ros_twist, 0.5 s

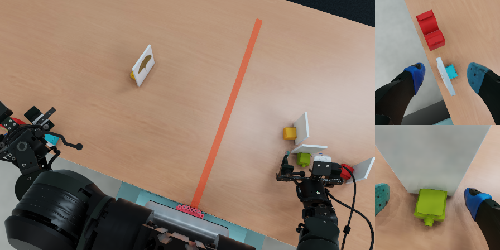R 316 -241 26, 84 23 -49, 26 -96 -1, 81. L 119 436 162, 24 61 -76, 92 -40 -3, 47. Camera 48 -2 915, 26 9 -96, 34 -94 0

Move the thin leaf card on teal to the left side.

right_twist: {linear: {x: -0.023, y: -0.006, z: 0.014}, angular: {x: 0.00, y: 0.00, z: 0.00}}
right_gripper: {position: 0.082}
left_twist: {linear: {x: -0.002, y: -0.001, z: -0.044}, angular: {x: 0.00, y: 0.01, z: -0.01}}
left_gripper: {position: 0.021}
